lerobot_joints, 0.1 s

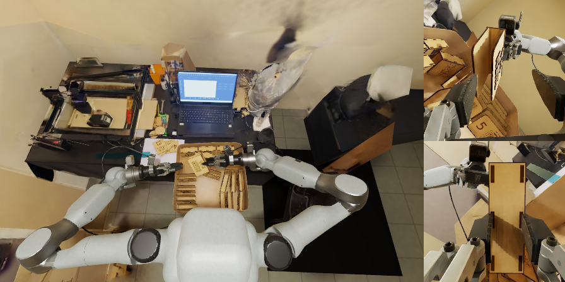R joints -143 -32 84 111 113 -8 -43, 351 45 218, -8 99 -15, 70 -5 -71, 29. L joints 156 -6 -96 -115 -107 22 57, 323 155 234, 20 -98 -4, -52 -14 84, 56. Camera 71 13 1158, 39 0 -92, 3 -100 2
{"right_j1.pos": -143.0, "right_j2.pos": -32.0, "right_j3.pos": 83.8, "right_j4.pos": 110.8, "right_j5.pos": 113.0, "right_j6.pos": -7.6, "right_j7.pos": -43.2, "right_grip.pos": 29, "left_j1.pos": 156.5, "left_j2.pos": -6.1, "left_j3.pos": -95.5, "left_j4.pos": -114.5, "left_j5.pos": -107.4, "left_j6.pos": 22.4, "left_j7.pos": 57.0, "left_grip.pos": 56}

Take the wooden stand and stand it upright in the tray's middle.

{"right_j1.pos": -146.8, "right_j2.pos": -28.4, "right_j3.pos": 82.8, "right_j4.pos": 113.9, "right_j5.pos": 117.2, "right_j6.pos": -3.7, "right_j7.pos": -43.3, "right_grip.pos": 18, "left_j1.pos": 157.6, "left_j2.pos": -2.6, "left_j3.pos": -93.8, "left_j4.pos": -113.2, "left_j5.pos": -109.1, "left_j6.pos": 20.0, "left_j7.pos": 58.4, "left_grip.pos": 55}
